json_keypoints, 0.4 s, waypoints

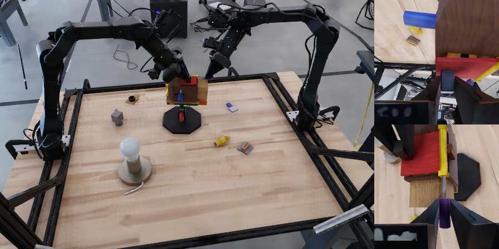R 141 -105 200, -24 59 -77, 91 -14 -39, 11. L 107 -24 220, -19 -67 -72, 98 -16 -10, 14. Camera -659 95 726, 72 -11 -69, -15 -99 0
{"right": {"points": [169.5, -176.0, 291.8, 126.6, -102.6, 205.7, 155.0, -107.1, 193.4]}, "left": {"points": [129.0, 56.1, 306.7, 123.1, -26.6, 218.3, 90.0, -21.0, 221.7]}}

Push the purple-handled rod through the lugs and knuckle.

{"right": {"points": [171.0, -168.0, 291.8, 133.0, -95.2, 203.7, 151.2, -98.1, 195.8]}, "left": {"points": [129.0, 56.2, 306.7, 116.4, -25.4, 219.0, 96.8, -22.1, 221.0]}}
